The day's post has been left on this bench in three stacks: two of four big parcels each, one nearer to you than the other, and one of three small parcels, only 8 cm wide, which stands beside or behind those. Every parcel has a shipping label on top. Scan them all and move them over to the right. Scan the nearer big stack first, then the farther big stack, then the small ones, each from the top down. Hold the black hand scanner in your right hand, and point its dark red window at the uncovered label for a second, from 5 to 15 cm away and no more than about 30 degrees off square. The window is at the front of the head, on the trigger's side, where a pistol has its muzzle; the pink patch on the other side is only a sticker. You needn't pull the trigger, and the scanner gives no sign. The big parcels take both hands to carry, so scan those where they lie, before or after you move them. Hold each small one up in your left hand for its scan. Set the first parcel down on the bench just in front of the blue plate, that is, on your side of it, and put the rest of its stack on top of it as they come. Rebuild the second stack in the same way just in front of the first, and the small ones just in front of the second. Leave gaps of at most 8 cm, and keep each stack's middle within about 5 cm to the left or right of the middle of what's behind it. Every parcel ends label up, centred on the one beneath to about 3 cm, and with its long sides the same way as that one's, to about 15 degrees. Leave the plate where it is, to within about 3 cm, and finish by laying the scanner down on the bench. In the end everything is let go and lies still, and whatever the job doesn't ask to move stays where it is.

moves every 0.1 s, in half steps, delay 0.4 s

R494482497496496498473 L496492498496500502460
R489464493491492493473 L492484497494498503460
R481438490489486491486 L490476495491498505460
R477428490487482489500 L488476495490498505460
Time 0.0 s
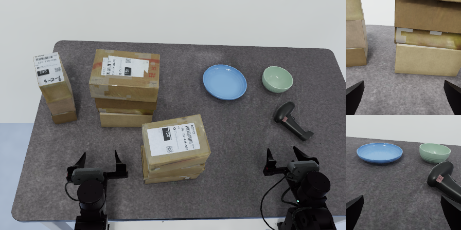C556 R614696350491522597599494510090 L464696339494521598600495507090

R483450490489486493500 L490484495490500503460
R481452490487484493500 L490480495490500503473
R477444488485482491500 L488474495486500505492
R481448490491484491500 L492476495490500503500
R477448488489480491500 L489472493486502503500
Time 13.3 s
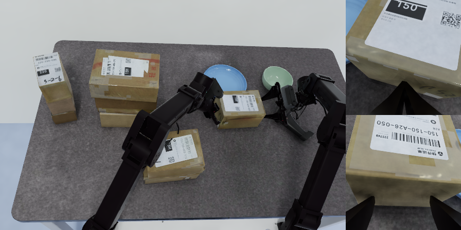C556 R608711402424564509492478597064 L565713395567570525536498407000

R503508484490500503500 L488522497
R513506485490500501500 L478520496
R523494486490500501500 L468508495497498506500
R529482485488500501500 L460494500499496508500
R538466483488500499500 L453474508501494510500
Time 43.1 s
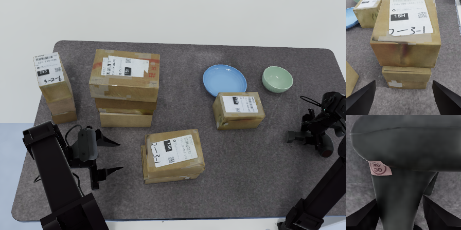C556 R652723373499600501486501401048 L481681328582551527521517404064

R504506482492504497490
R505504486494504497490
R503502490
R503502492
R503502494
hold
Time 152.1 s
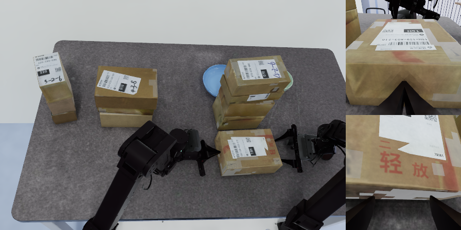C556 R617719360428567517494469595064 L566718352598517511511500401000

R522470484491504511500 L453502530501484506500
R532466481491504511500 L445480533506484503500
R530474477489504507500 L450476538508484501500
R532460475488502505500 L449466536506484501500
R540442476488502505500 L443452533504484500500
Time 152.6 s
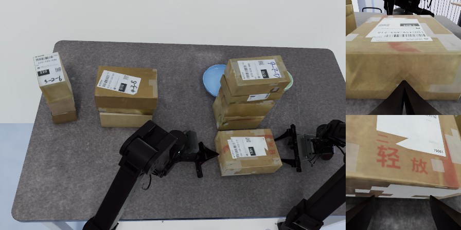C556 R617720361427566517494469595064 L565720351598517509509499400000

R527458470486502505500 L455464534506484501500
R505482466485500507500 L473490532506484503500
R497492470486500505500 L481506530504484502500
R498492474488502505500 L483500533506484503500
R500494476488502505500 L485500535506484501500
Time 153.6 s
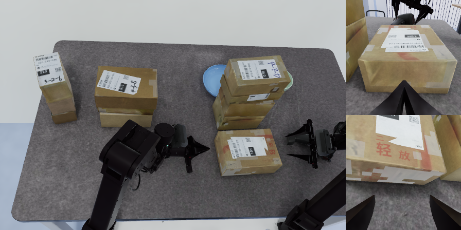C556 R627710361424563518497469595064 L554711353598517511512500401000

hold
hold
hold
R488476497499498494500 L474494494508498503500
R476452494497496490500 L451486486516496505500
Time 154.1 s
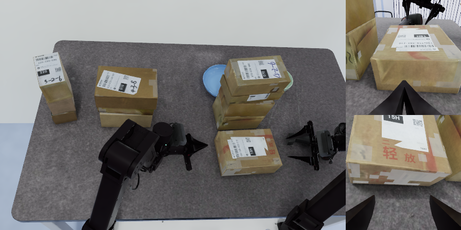C556 R627709359424563516497473596064 L553711355597517516516502401000

R463438493497494488500 L437480482523494508500
R459440492495494486500 L434480480525494508500
R458440494495494486500 L431480482525494508500
R472460498497496490500 L455486488518498506500
R470462497497496492500 L457488488515498507500
R460454496499492488500 L445486485517494510500
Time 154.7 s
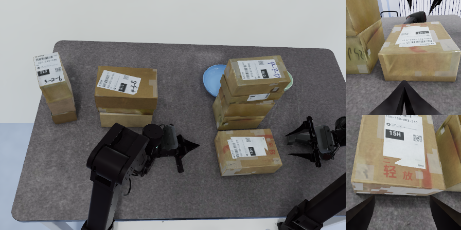C556 R622700358428568513491473596064 L543708353596519522520512403000

R450442496501492486500 L433482486521492510500
R466460497499496492500 L455488490515496507500
R464464499499494492500 L457488492513494507500
R454458500501490490500 L447486491515490509500
R444448501505488490500 L436482492519488510500
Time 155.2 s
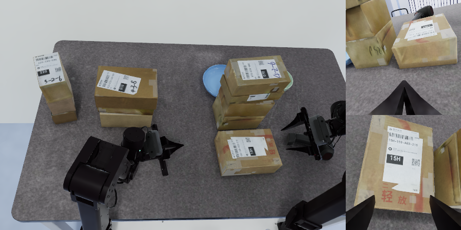C556 R613688357435576508482475595064 L529704351593520532526528408000

R462464501503494492500 L459490492513494507500
R460468502503494494500 L458490494511494509500
R447462505505492492500 L448486495513490509500
R437456506507490493500 L442484497515488511500
R455468506505494494500 L462492495509494509500
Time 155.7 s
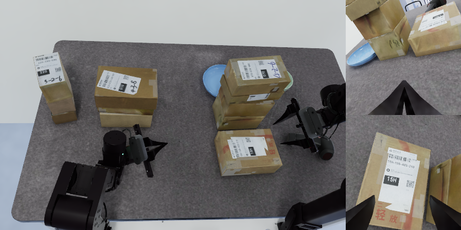C556 R603679356440580504472475593064 L516700351588521543532542415000

R455472508504496496500 L462492497509492509500
R443470511506494497500 L450488500513490509500
R430464514508492499500 L442482501515488511500
R451474514506496499500 L462488499509492509500
R450480518506498501500 L464488501509492509500
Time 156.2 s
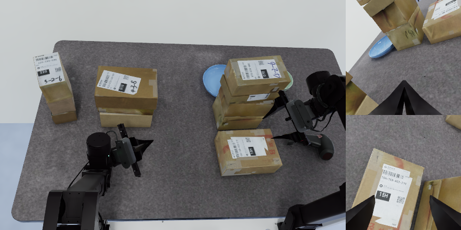C556 R590670356445584501463475589064 L503697351581522555536555424000

R440478521508498501500 L451484506513490511500
R426472523510498503500 L443478507515488513500
R446480521508500503500 L464484503511494511500
R446484525506502505500 L463484505511494511500
R435484530507504507500 L451480508513492513500
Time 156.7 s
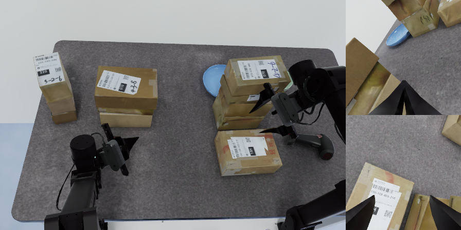C556 R577664357447585500457473586064 L490694353572523566539565435000

R421482533509502509500 L443476513515490515500
R443486527507504507500 L463484507509496511500
R445492531505506509500 L463484509509498513500
R434492538505508510500 L453480514513496517500
R420492545505508512500 L442476519516494520500
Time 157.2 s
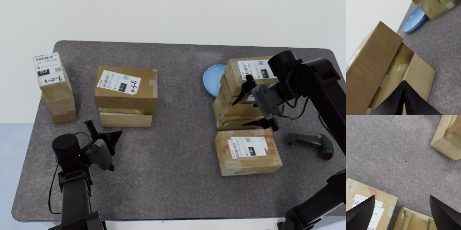C556 R562660360446584503456469584064 L477690356562523575538576446000

R443492535505506510500 L463484513511498513500
R446498537505510510500 L467482515511502513500
R438502547505512512500 L458478520513502517500
R425506554505512516500 L450476524514502521500
R444502541503510514500 L469484515511502515500
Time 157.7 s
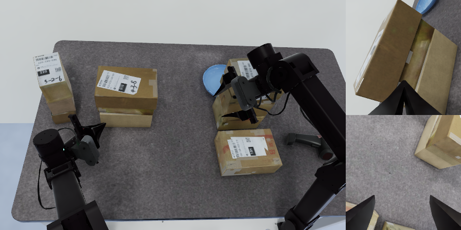C556 R549659366443582506461466585064 L464686360553523581530585456000

R448502544503510514500 L476484518511506515500
R443508553503512516500 L474480526513508517500
R434518560500514518500 L465476531514508521500
R450508546501510516500 L478484518509506515500
R454508546502510518500 L488486519509508513500
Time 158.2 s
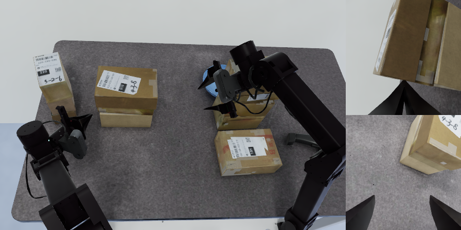C556 R538662373439578510469464588064 L454682364550522584520591464000

R451512552502510520500 L492486525511512515500
R451520554500510518500 L491484529511512515500
R458518546499508516500 L496486524509510513500
R464506539501508516500 L504488518509510511500
R471502536503506516500 L509492517507512509500
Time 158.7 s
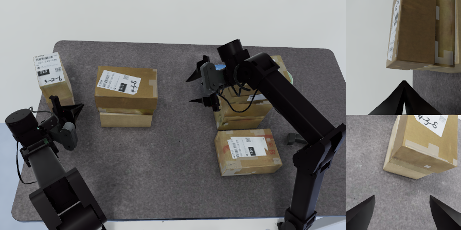C556 R529667383434574515480463591064 L447678371550522584505596472000

R475502530503504512500 L509492515505510509500
R480504526501502510500 L509492513503508506500
R482502522501502510500 L509494511504508504500
R482498522503502510500 L507496509502506502500
R482498522503502510500 L507494507502506502500
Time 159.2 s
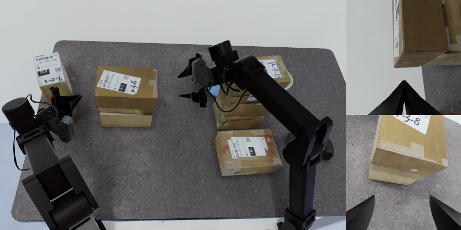C556 R523673393430568519491464593064 L445676378553522582491598480000

R482502520501502510500 L507494509504506502500
R482500518503502510500 L507496507502506502500
R485494515503500508500 L508496503
R487494511503500506500 L506494501
R489494507503500506500 L506496499
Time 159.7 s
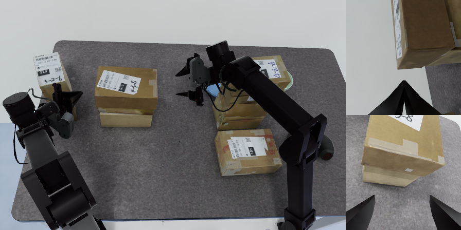C556 R521675396428567520494465594064 L445675381555522581486598483000

R489494507503500506500 L506498499
R489492507504498504500 L506498499
R489488509503498506500 L506498499
R491494505 L504498498
R496502504
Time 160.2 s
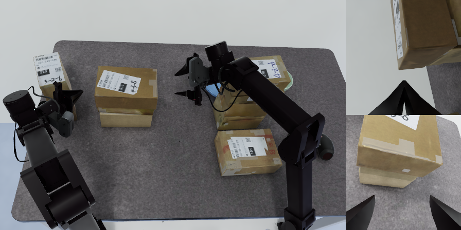C556 R520676397428566521495465594064 L445674382555522581484597484000

hold
hold
hold
hold
hold
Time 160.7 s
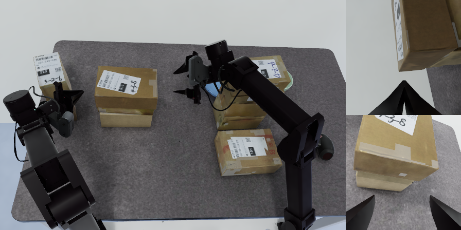C556 R519675398426564521496464593064 L446674381556522580485598484000

hold
R492512499 L505512509
R484524501 L508524519
R468540499 L513538533498500502500
R460546498 L514544543
R452542498 L515540552
R448534499 L515530558
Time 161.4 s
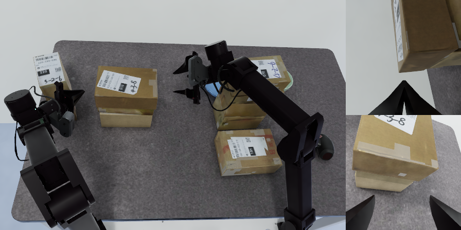C556 R519676398425563521496464593064 L447675382557521579485598485000

R454516500 L514514545
R466500501 L511504531
R474494500504500502500 L515498515
R475498492 L522500504
R475494490504496504500 L522500498
